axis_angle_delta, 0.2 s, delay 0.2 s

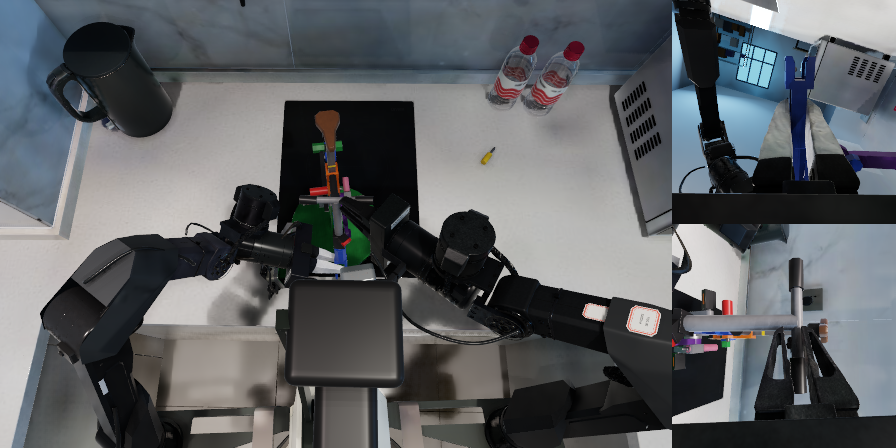R 301 -43 344, 67 72 -20, 26 2 97, 8. L 261 -23 163, -16 -93 -32, 96 -7 -28, 6. Camera 74 -20 929, 32 0 -95, -4 -100 -1

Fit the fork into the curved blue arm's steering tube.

right position: -0.1 0.0 -0.7; rotation: -0.20 0.96 0.22 0.4; gripper: 0.0
left gripper: 0.0
